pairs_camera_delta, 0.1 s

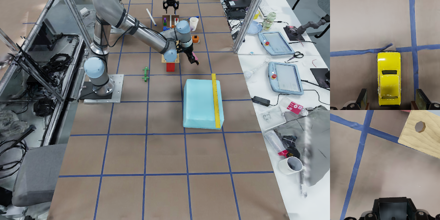R 191 -369 1261, 28 38 88, -37 -80 47, 40. L 52 -891 1559, 1 49 87, 100 4 -4, 70. Camera 997, -1 -49 -87

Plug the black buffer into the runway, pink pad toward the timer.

R: position x=-18 y=-41 z=-73 rotation rx=-4.7 ry=-4.6 rz=+0.7 grip=-40 | L: position x=+0 y=+0 z=+0 rotation rx=+0.0 ry=-0.1 rz=+0.0 grip=+1
